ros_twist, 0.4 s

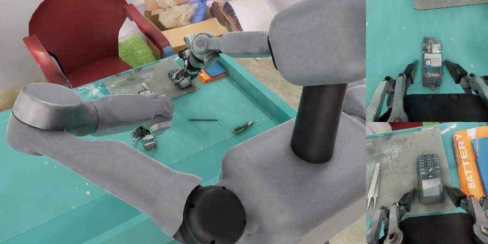R 728 -158 16, 50 1 -87, 1 -100 0, 75. L 526 113 12, 50 -6 -87, -12 -99 0, 64. Camera -210 388 877, 61 -35 -71, -50 -87 0

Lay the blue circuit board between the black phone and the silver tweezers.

right_twist: {linear: {x: 0.000, y: 0.000, z: 0.000}, angular: {x: 0.00, y: 0.00, z: 0.00}}
right_gripper: {position: 0.075}
left_twist: {linear: {x: 0.001, y: 0.000, z: -0.006}, angular: {x: 0.00, y: 0.00, z: 0.00}}
left_gripper: {position: 0.063}
